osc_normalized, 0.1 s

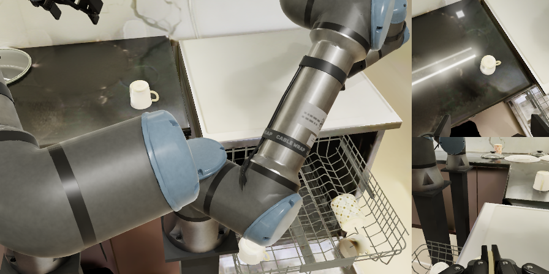R 358 -540 86, -25 90 -36, 96 27 0, 8. L 304 42 374, 43 -21 -88, -42 -91 1, 88. Camera -593 -97 805, 74 -11 -67, -15 -99 0

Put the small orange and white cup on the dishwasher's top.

[0.001, 0.000, -0.013, 0.000, 0.000, 0.000, 1.00, 0.000, 0.000, 0.000, 0.000, 0.000, 0.000, -1.00]
